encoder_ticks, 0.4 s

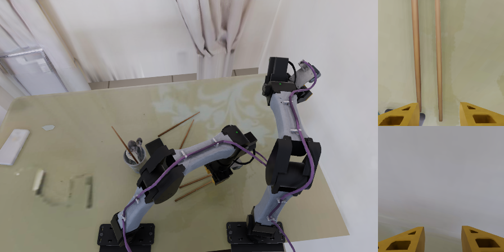R joints -7 105 92 -31 54 36, 443 -424 253, 31 -86 -41, -93 -36 4, 24. L joints -60 126 108 -86 -1 3, 187 -87 77, -12 22 -97, -89 -46 0, 28. Camera -93 -16 915, 51 2 -86, -1 -100 -2
1963,3247,3099,1693,2661,2453,24,1369,3485,3275,1070,2039,2081,28

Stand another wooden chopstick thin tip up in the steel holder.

1964,3247,3098,1687,2659,2454,25,1370,3489,3244,1132,2040,2082,20
